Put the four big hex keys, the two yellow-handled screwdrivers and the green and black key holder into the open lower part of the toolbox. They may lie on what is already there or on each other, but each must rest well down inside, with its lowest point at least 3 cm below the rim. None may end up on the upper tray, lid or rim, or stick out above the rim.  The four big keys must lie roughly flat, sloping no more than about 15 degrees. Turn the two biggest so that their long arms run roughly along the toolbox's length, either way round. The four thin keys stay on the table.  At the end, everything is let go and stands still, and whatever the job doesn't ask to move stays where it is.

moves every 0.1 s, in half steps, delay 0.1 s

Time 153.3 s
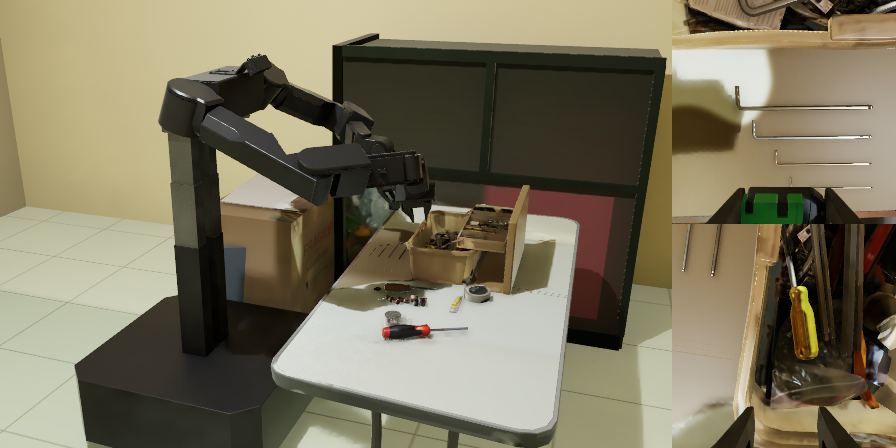C520 R559664710520592534597485483032e491609649 L549672761529595489466500406038e516616835

R497478503500496494500
R498482501
R498490501
hold
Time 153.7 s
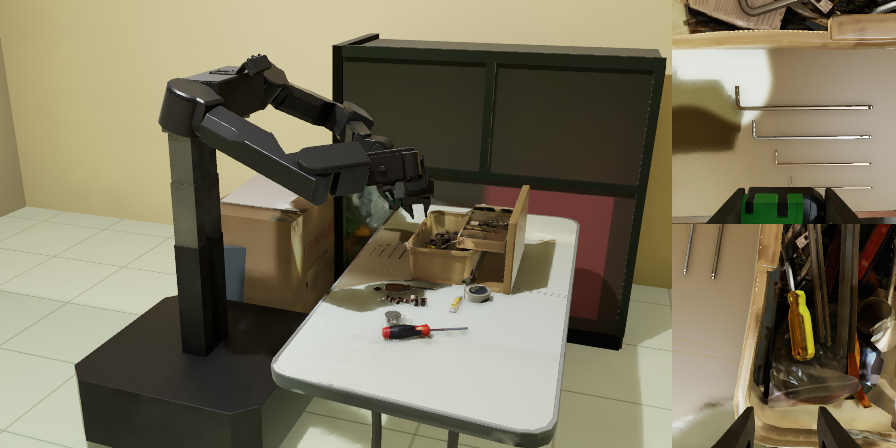C520 R559662710521591534597483485032e490608648 L549672761529595489466500406038e516616835

hold
hold
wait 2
R492498484503514501500 L513492489
R482498470507530502500 L526484477
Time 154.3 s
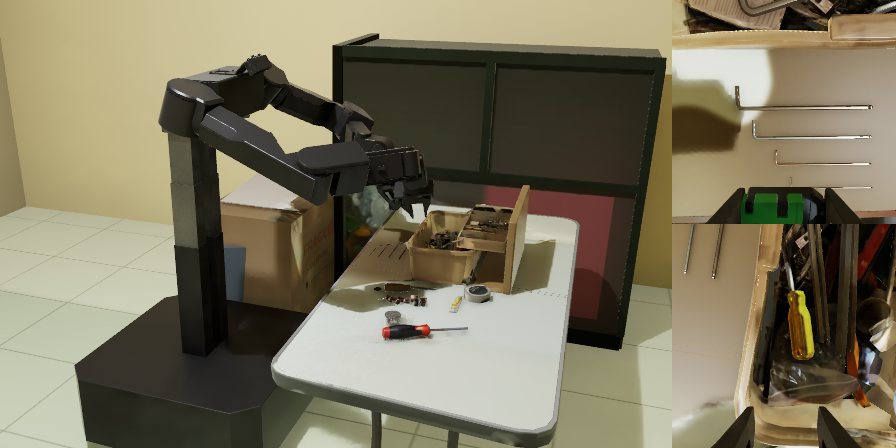C520 R560660709524591533596482480032e488609646 L549672761529595489466500406038e517616834

R468506463511532500500 L538482466
R459526471510530503500 L541488467
R461524483512530504500 L541496473
R465516488513530501500 L544496474
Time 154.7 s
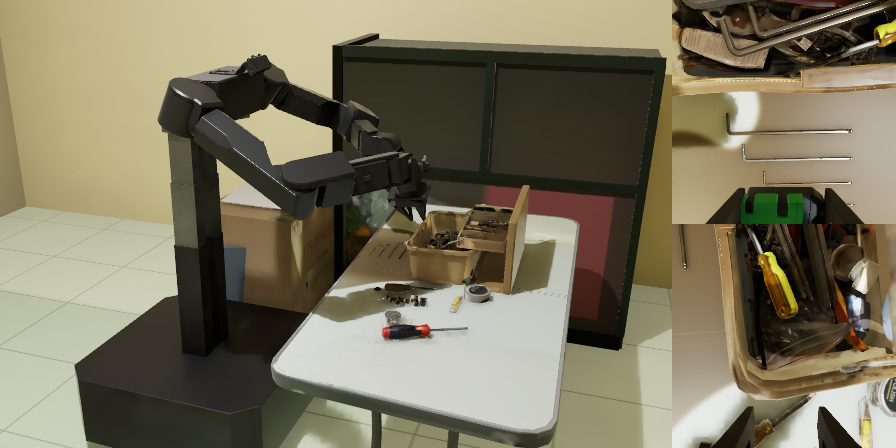C520 R556661700533589530587484453032e480616637 L556668754530595488465499406038e520615829

R467520481511530502500 L544498476
R463526478510530503500 L545502478
R468530478509532501500 L548504479
R467530481509530501500 L548506479e521488466
